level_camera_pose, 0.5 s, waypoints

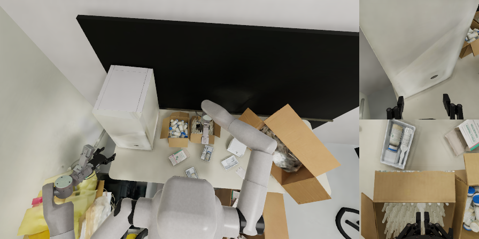R 165 1014 409, -1 100 -5, -100 0 8, 6. L -384 894 226, 35 58 73, 89 3 -45, 70. Camera 1164, 1 90 44, 100 -2 0
R541753352499600495400500508006 L404723306535558573589503455070

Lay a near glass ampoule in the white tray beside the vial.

R540737341502599486400502499003
